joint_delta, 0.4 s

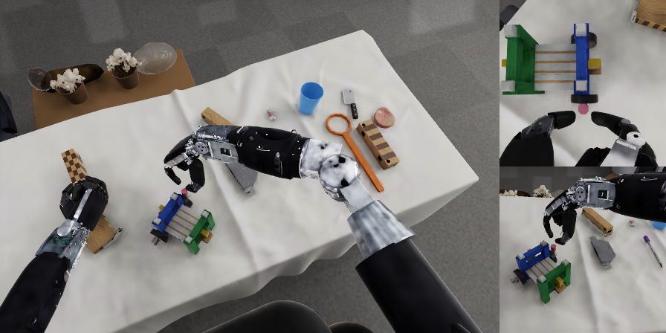R joints -92 -17 89 -43 -31 -3 34, 451 15 86, -25 29 -93, 80 60 -3, 17, tips 27 23 142, 16 62 140, 2 26 75, -14 30 76, -32 34 79. L joints -57 45 -64 -56 -111 18 7, 568 241 58, 97 12 -19, 13 -99 1, 29, tips -15 22 141, -5 74 136, 6 33 70, 22 35 69, 39 39 69. Camera 125 -7 764, 41 -18 -89, -39 -92 1

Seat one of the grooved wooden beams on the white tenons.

R500500500500500500500506t500501500i500499500 L502552507447516482507471i500500500r500500500
